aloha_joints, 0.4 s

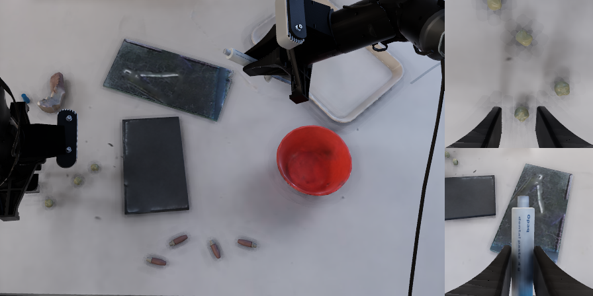R joints 0 122 -84 59 65 -116, 407 -68 113, 2 77 -63, 100 0 4, 16. L joints -14 97 -42 -5 38 77, 248 250 25, 1 0 -100, -100 -9 -1, 28. Camera 4 8 704, 41 -5 -91, 2 -100 6
[-0.242, 1.690, -0.729, -0.084, 0.663, 1.346, 0.28, 0.002, 2.124, -1.471, 1.033, 1.126, -2.020, 0.16]

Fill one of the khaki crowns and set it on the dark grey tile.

[-0.241, 1.729, -0.718, -0.088, 0.629, 1.353, 0.29, 0.002, 2.124, -1.471, 1.033, 1.126, -2.020, 0.00]
